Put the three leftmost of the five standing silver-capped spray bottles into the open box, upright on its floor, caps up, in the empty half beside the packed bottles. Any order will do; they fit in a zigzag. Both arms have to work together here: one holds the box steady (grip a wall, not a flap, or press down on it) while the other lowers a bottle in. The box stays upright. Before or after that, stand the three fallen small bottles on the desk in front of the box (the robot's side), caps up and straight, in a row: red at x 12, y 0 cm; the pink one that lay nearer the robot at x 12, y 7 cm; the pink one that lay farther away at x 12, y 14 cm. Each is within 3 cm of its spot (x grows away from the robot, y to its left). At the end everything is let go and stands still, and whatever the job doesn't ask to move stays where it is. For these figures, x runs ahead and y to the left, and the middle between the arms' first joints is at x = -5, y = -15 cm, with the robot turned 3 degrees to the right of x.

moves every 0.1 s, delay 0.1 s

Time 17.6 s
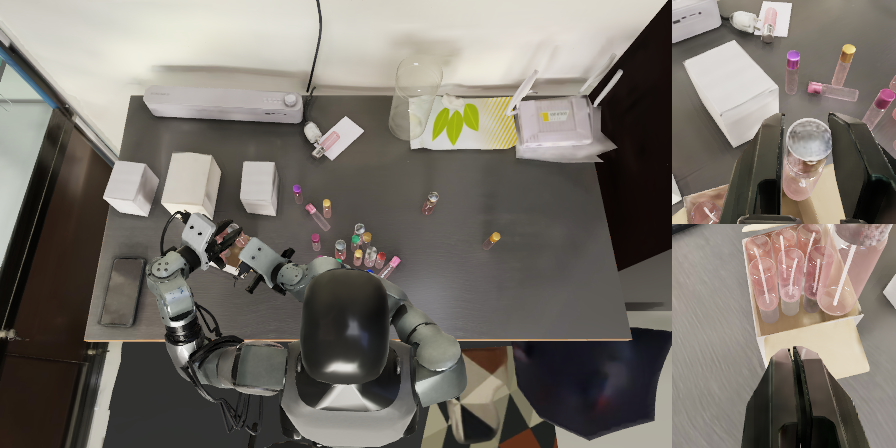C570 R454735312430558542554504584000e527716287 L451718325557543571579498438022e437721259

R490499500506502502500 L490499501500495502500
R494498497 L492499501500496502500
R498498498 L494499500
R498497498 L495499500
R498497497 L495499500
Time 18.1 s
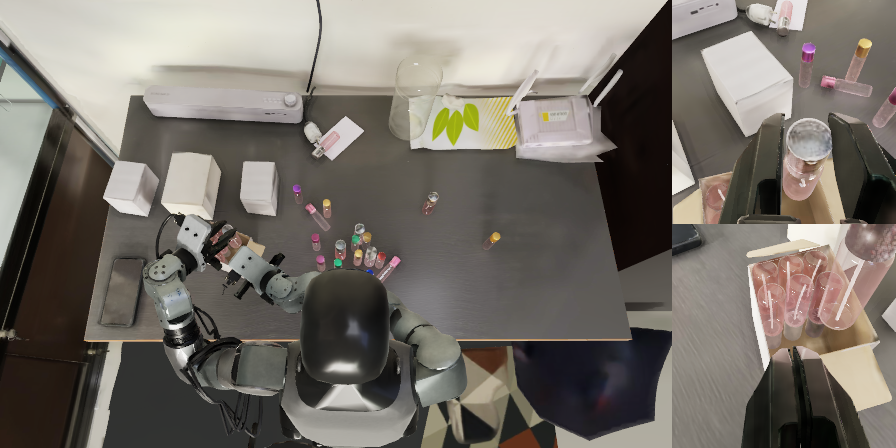C570 R451735312431553549557499582000e524717285 L449718325553544573581499442022e437720258

R498497497 L495499500
R498497497 L495499500
R498498497 L496499500
R498498497 L496499500
R498499498 L496499500
R498499498 L495499500
R498499498 L495499500
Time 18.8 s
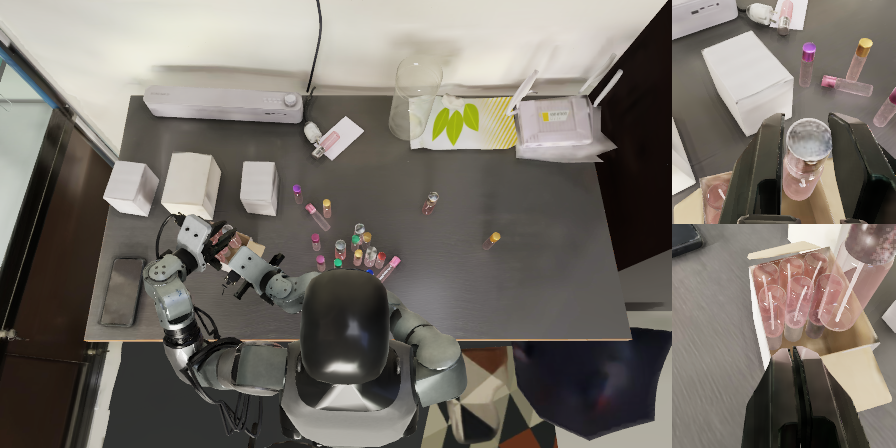C570 R450735312430552549557499582000e524717285 L449718325553544573581499442022e437720258

R498499498 L496499500
R498499498 L497499500
R498499498 L497499500
R499499499 L497499500
L497499501
L497499501
L498500500
L498499500
L498499500
L498499500
L498499501
L498499501
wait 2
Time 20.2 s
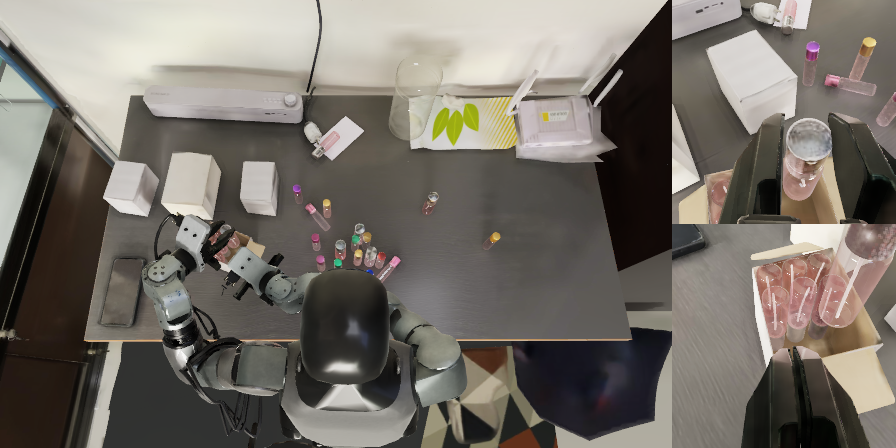C570 R450735311430552549557499582000e524717285 L448718325552544573582500443022e437720258

R499501500
R499502500
R498508502
R496513503
R496518503
R496519503
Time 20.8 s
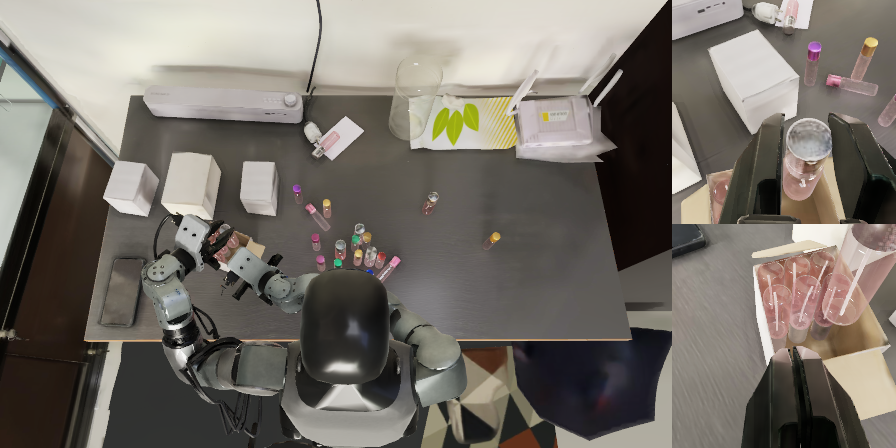C570 R449737312430552549557500582000e524717284 L447718325551544574582500443022e437720258

R498516502
R499514501
R500511500
R502511500
R502508500 L499500500
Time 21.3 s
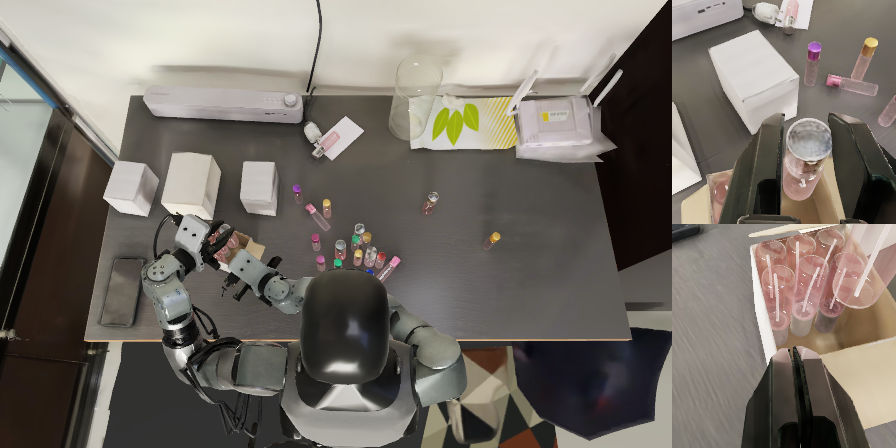C570 R448743312430552549557500582000e524718283 L447718325551544574582500443022e437720258

R502508500 L498500500
R503507500 L498502500
R503507500 L498504500
R504507500 L500511499
R504507500 L501518499
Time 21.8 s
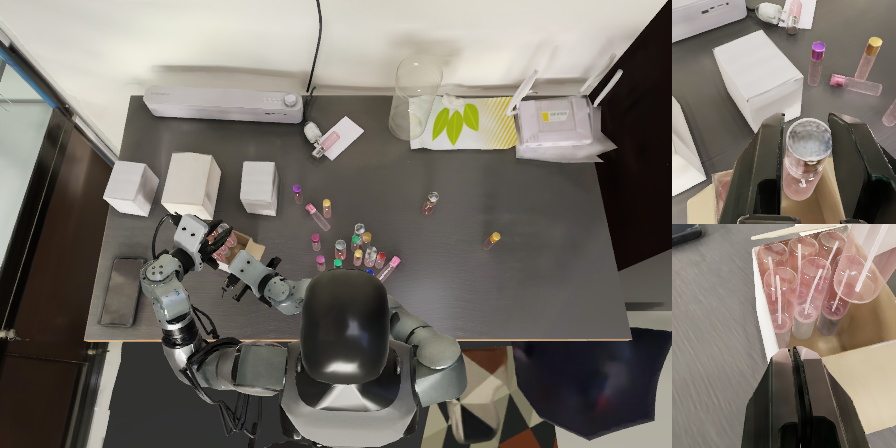C570 R448743312429550549557500582000e524719283 L446718326551544574582501443022e437721258

R504507500 L502525499
R504507500 L501529500
R504507500 L501531500
R504507500 L501532501
R504506500 L500531504
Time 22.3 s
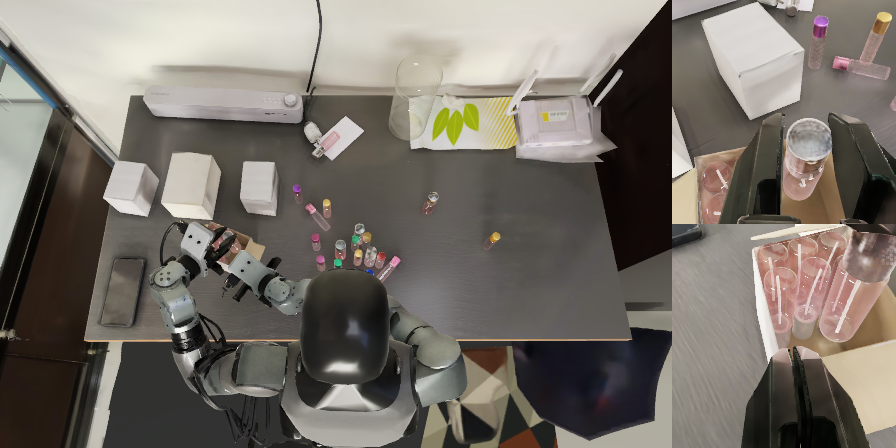C570 R448743312429550549557500582000e524719283 L447729325551544574583500444022e441725254

R503505500 L499531507
R503505500 L499527508
R503505500 L500522508
R503505500 L501514505
R503505500 L502509502
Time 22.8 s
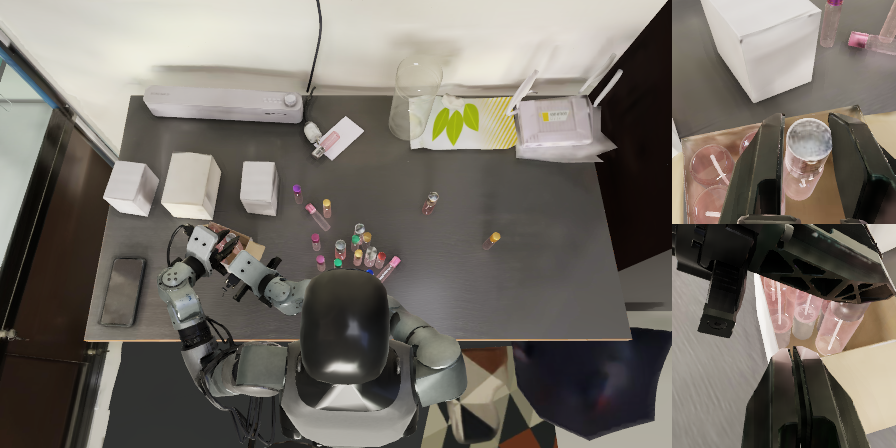C570 R448743312428550549557500582000e525719283 L445740328550544574583500444022e444728254

R503505500 L503504500500501499514
R503505500 L503502500500501499510
R502504501 L503501500500501499506
R502504501 L503501499
R502504501 L503501499
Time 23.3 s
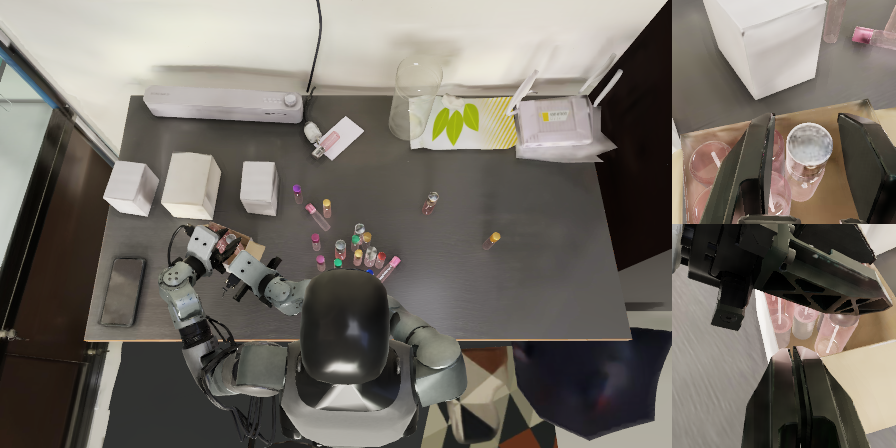C570 R448743312428550549557500582000e525719283 L445741329550544574583501444032e444728255

R502503500 L503501499
R502503500 L503501499
R502503500 L503501499
R502504501 L503501499
R502504501 L503501499
R502504501 L503501499
R502503500 L503501499
R502503500 L502501500
R502503500
R502504501
R502504501
R502504501
R502503500
R502503500
R502500500 L499495500
R502498501 L498491501499501501500
R501488501 L487484506495505505493
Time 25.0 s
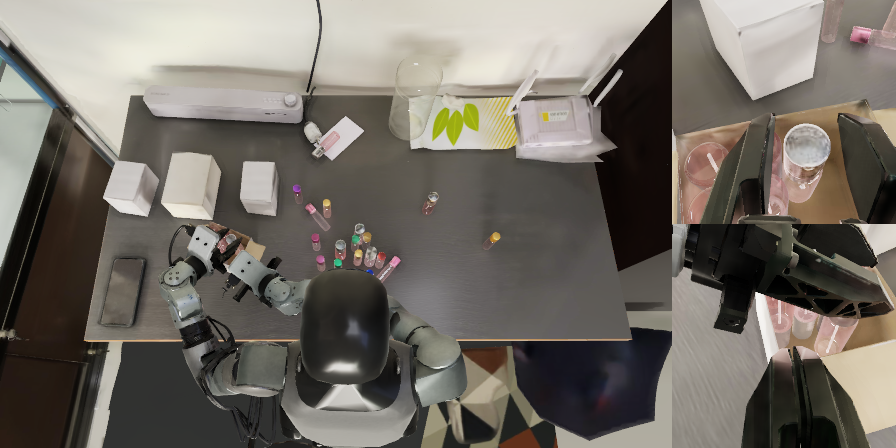C570 R448743312429550549557500582000e525719283 L445741329551545574582500443032e443727256

R500479501 L476478512492510508493
R502474502500501502500 L470486513490511507477
R501470502500500505500 L469497511490509505480
R513471505502500508514 L478504506493505502484
R527475508502501507507 L485504502495503501500
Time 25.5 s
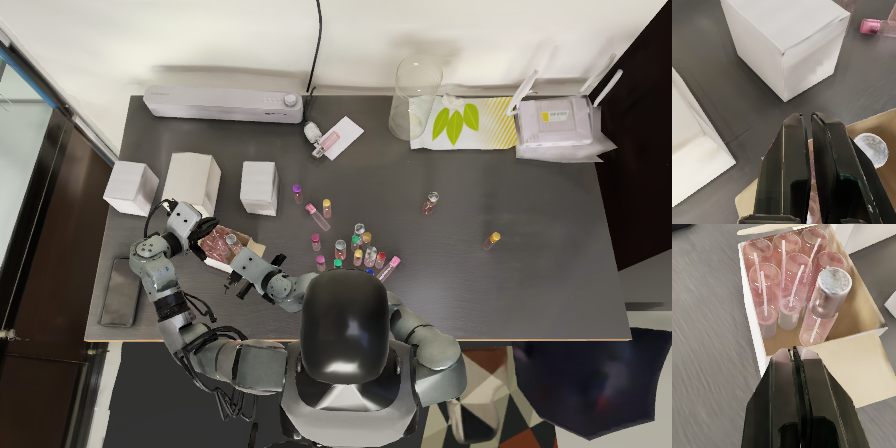C570 R452740313432555549557497582001e527718285 L436733334556555562574502433002e435716266

R542477510503502508513 L494504499e494489501
R546475508503502509507 L495500500e493489498
R552477508503503509518e544513492
R552477506503503508513e544510488
R555480506503504507516
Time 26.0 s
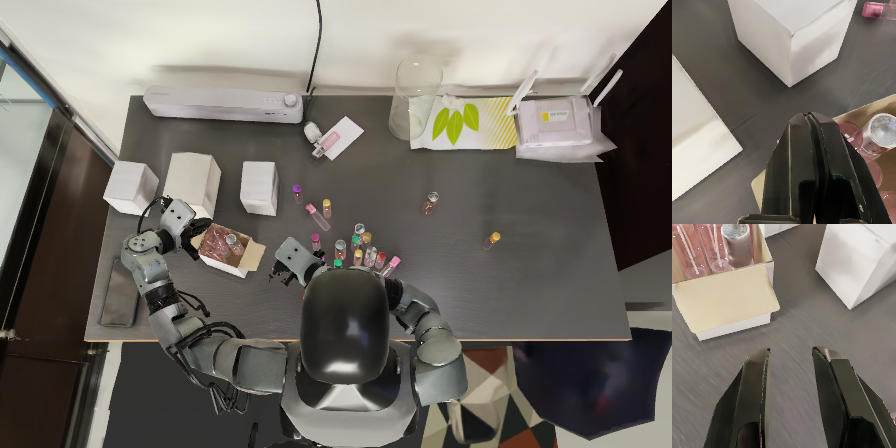C570 R475738318434554553562498579023e545723284 L433735334557558558572499431000e433712268

R557482507503505506510 L499498500
R554485504502505507506
R552487504502505507500 Le496494496
R537488506503505507500 L500497501e496493497
R522489508504504507500
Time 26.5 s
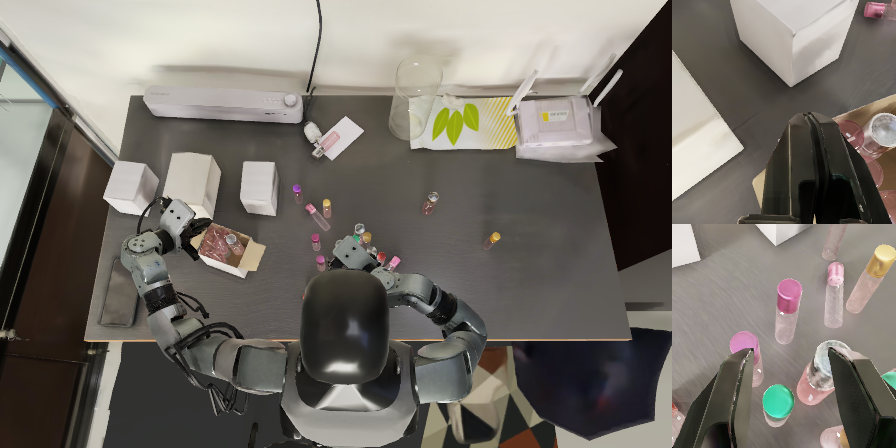C570 R503740319440556557568499573036e566723276 L433735334556558559572500431000e433711268

R505488510505502507500
R500489511505502505500
R495488510505501505500
R496489508504501504500
R495488507504500504500
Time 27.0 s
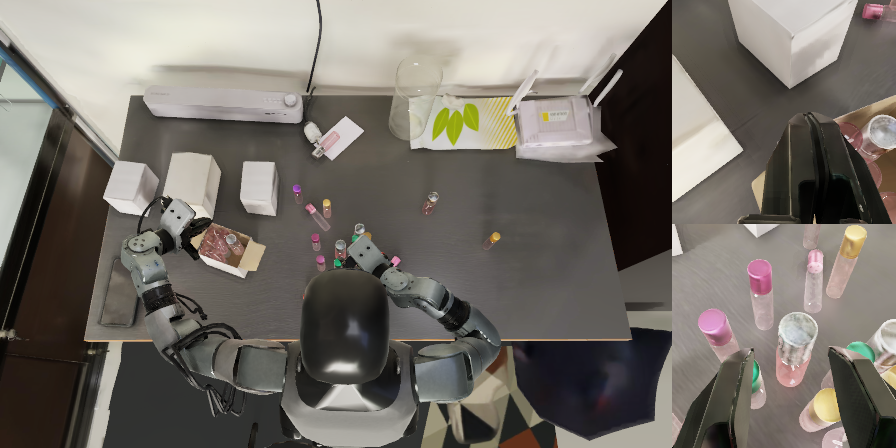C570 R508741320440554559570501571036e571722272 L433735334557558559572499431000e432710267

R495488506504500504500
R495488506504500504500
R496487506504500504500
R496487506504500504500
R496487506504500504500
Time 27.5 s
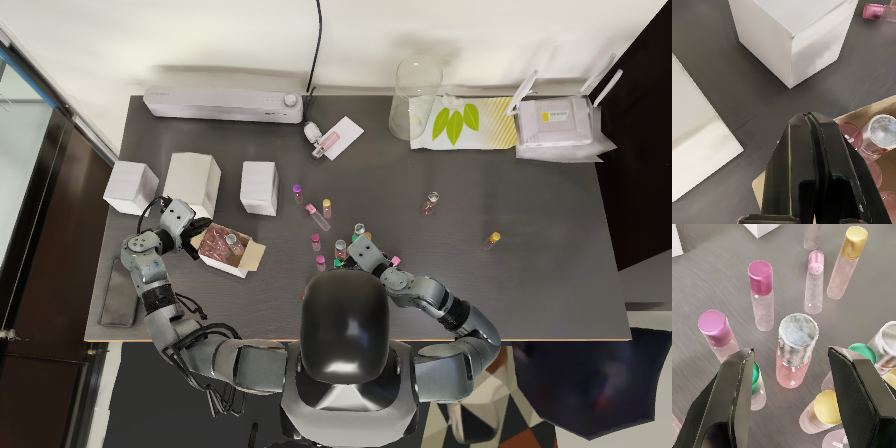C570 R507741320440554558570500572036e571722272 L433735334557558559572499431000e432710267

R496487506504501504500
R496487506504501504500
R496487506504501504500
R495487506504500504500
R495487506504500504500
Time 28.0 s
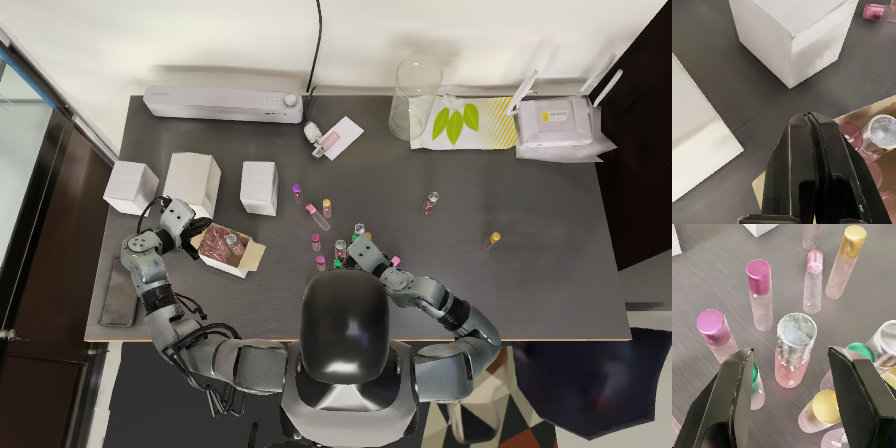C570 R507741321440554559570500572036e571722272 L433735334557558559572499431000e432710267

R496489505504500504500
R497490504503500504500
R497491504503500503500
R498492504503501502500
R498492504503501502500
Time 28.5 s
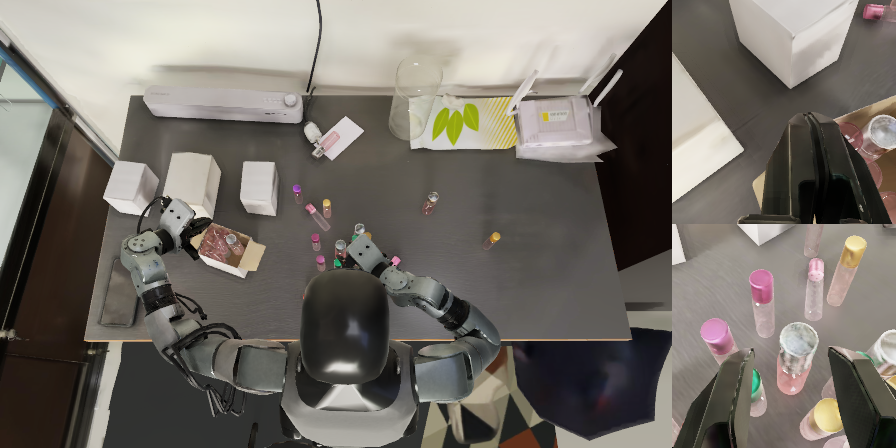C570 R507740321439553559570501572036e571722272 L433735334557558559572499431000e432710267

R498492504503500502500
R497492503502500503500
R497492503502500503500
R498492504502500503500
R498492504502500503500
R498492504503500503500
R498492505503501502500
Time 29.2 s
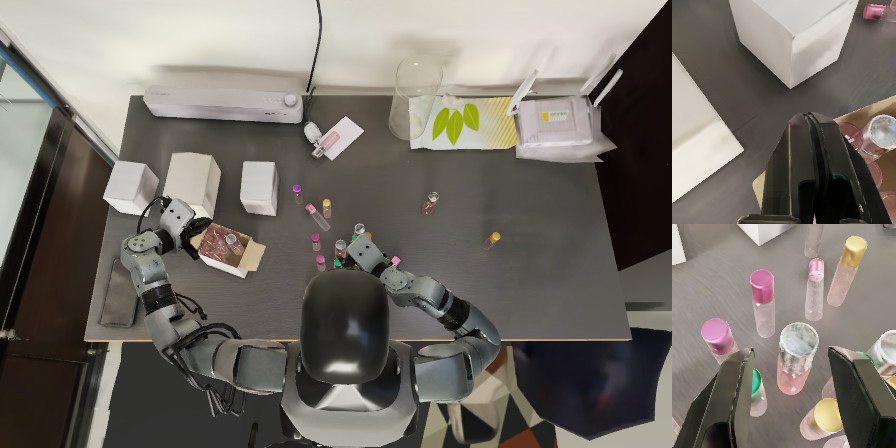C570 R507740321439553559569501572036e571722272 L433735334557558559572499431000e432710267

R498492505503501502500
R498493504502501502500
R498493503502500502500
R498493503502500502500
R498493503502500503500
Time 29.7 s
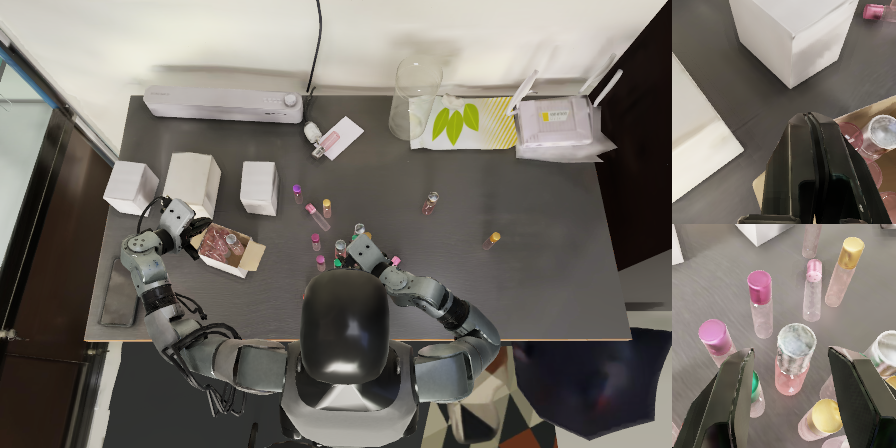C570 R507740321439553559570500572036e571722272 L433735334557558559572499431000e432710267

R498492504502500503500
R497492506503501504500 L500502501
R497492509504501504500 L500503501
R494497512504501504500 L502509502
R491503513503500504500 L503516502
R489505514503500503500 L504520502
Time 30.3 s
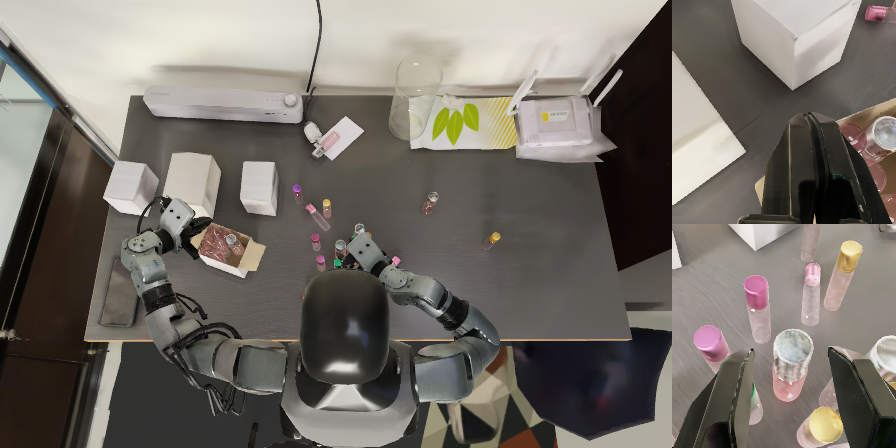C570 R506741323438551560570501571036e570722272 L433735335557557560572500431000e433710268

R488505514503500503500 L503521502
R490502511503500502500 L501518500
R493499508503500502500 L500515499
R495495506503500502479 L499513498
R496492505503500503479 L499512497
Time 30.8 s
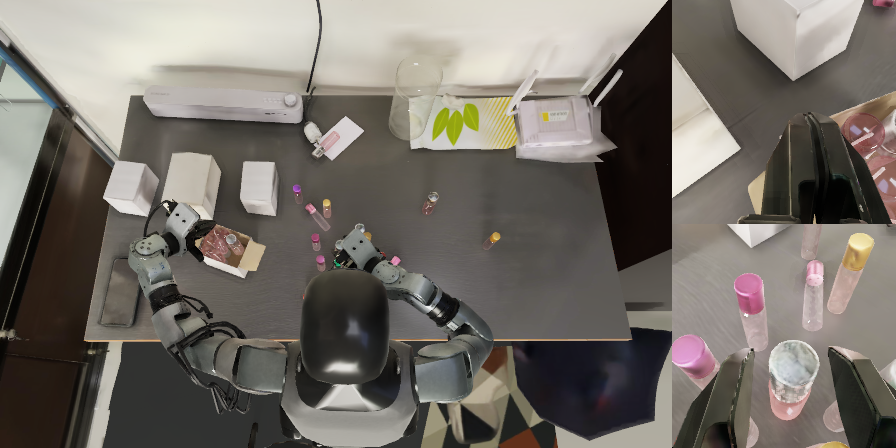C570 R504745326439551560570501571032e568723273 L433742335557557560573500431000e434713269

R496492504503500503487 L500509498
R496491504503500503493 L500509497
R496487504503500503493 L500509497e498497498
R496482503503500503493 L501509497e498497498
R492465502502499502490 L501509497497499500500
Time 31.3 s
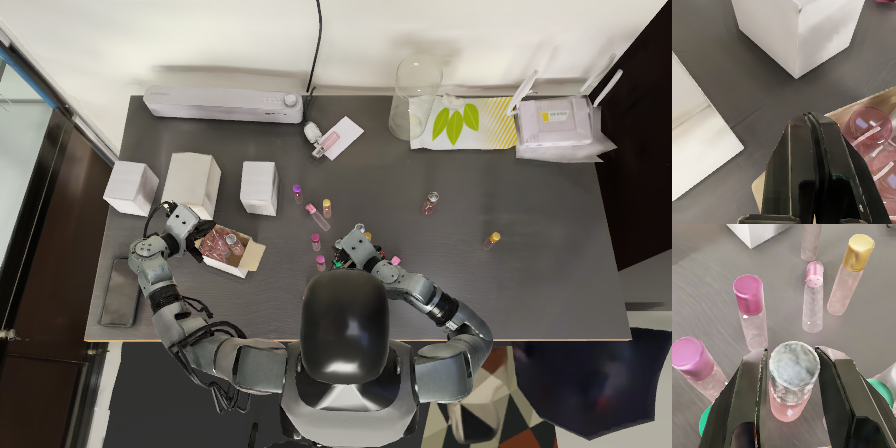C570 R503745326439551560570501571022e567723275 L433742336557556560572502431000e434713269

R486450501502498503490 L502509496497500499500
R476440499502495502490 L502509496497500500500
R471439496501494501490 L502509496497500500500
R462447495501492501490 L502509496496500500500
R458457494500491501490 L501509496496500500500
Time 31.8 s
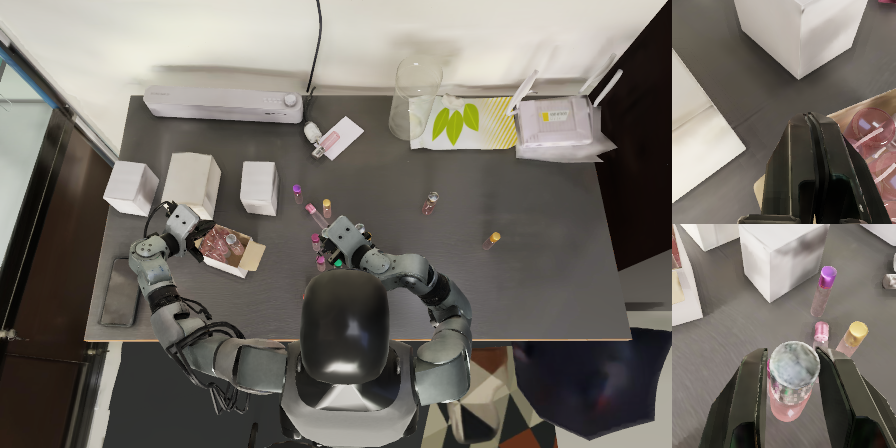C570 R494724326435549558566498575022e557719286 L433742336556556561572503431000e434712269

R452472495500492501490 L501509495496500499500
R446480495499491502490 L501509495496500499500
R440492496499491501490e468477514 L501509496497500500500
R438495499500492501490e468476511 L501509496497500500500
R434501498499492502490 L501509496497500500500
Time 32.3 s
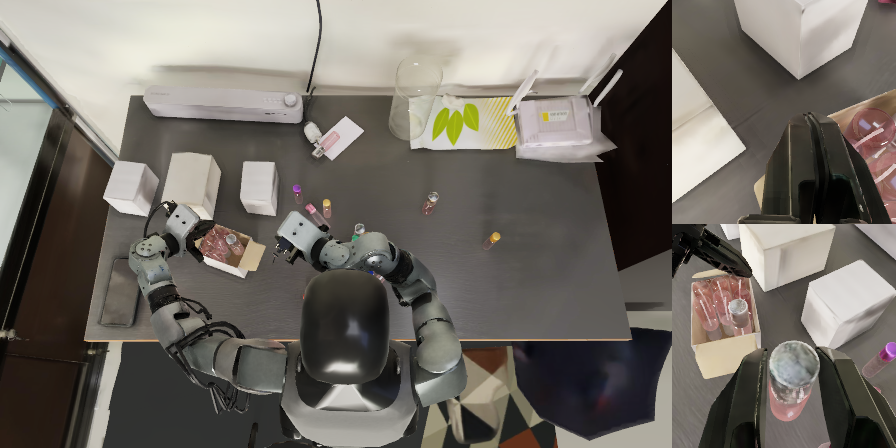C570 R475715322428550549555497584022e540711295 L433742336556556561572502431000e434712269

R430504497498492503490 L502509495496500500500
R437507501499494502490 L502509495496500500500
R444509502500495502490 L502509496496500499500
R463506504500497502490 L501509496496500499500
R477501504500498503490 L501509496497500499500
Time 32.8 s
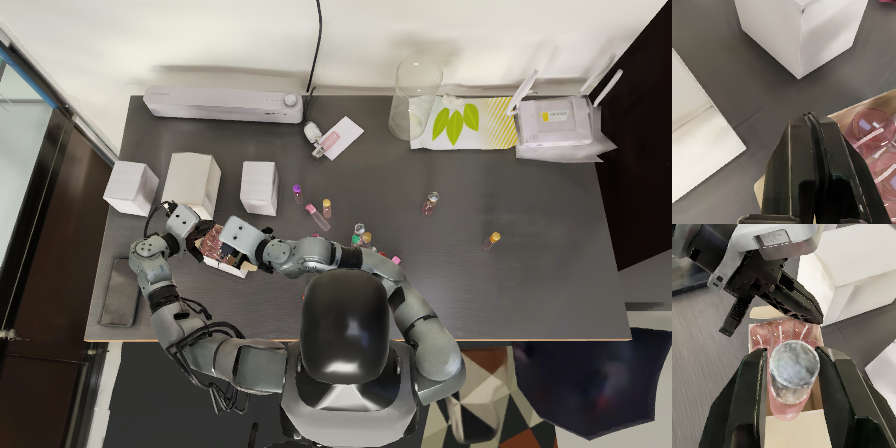C570 R446720319423552536543500590022e524702295 L433742336556556561572502431000e434712269

R489495504501499503490 L501509495497500500500
R493492502502500503490 L502509496497500500500e498498498
R494490500502499503490 L502509496496500500500
R494489500502499503490 L502509496496500500500
R494490500502499503490 L502509495497500499500
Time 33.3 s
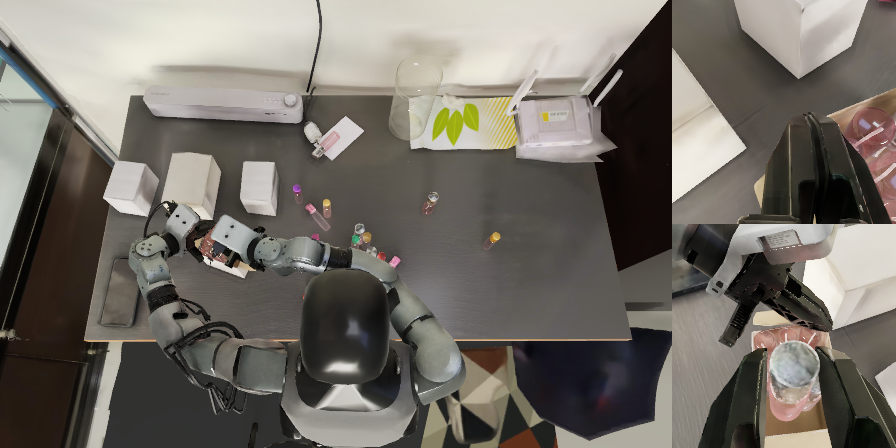C570 R443722320423553535542500591022e521700294 L433742336556556561572502431000e433711269

R494490500502500504490 L501509495497500499500
R494490499502500504490 L501509495497500499500
R494490499502499504490 L501509496496500499500
R494489499502499503490 L501509496496500499500
R494490499502499503490 L502509496496500500500
